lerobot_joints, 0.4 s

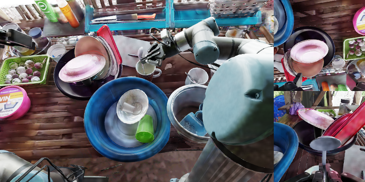R joints 86 -69 106 -113 -37 73, 547 5 154, -9 81 -58, 99 10 -1, 7. L joints 71 -126 113 -103 -82 -15, 377 359 415, 46 0 -89, 2 100 1, 88. Camera 66 -17 768, 46 6 -89, 8 -100 -3
{"right_j1.pos": 86.2, "right_j2.pos": -68.7, "right_j3.pos": 105.9, "right_j4.pos": -113.0, "right_j5.pos": -36.6, "right_j6.pos": 73.4, "right_grip.pos": 8, "left_j1.pos": 71.5, "left_j2.pos": -125.7, "left_j3.pos": 112.7, "left_j4.pos": -103.4, "left_j5.pos": -81.7, "left_j6.pos": -15.4, "left_grip.pos": 100}

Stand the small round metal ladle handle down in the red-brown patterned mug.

{"right_j1.pos": 86.3, "right_j2.pos": -67.7, "right_j3.pos": 106.7, "right_j4.pos": -115.2, "right_j5.pos": -37.0, "right_j6.pos": 73.7, "right_grip.pos": 32, "left_j1.pos": 71.5, "left_j2.pos": -125.7, "left_j3.pos": 112.7, "left_j4.pos": -103.4, "left_j5.pos": -81.7, "left_j6.pos": -15.4, "left_grip.pos": 100}
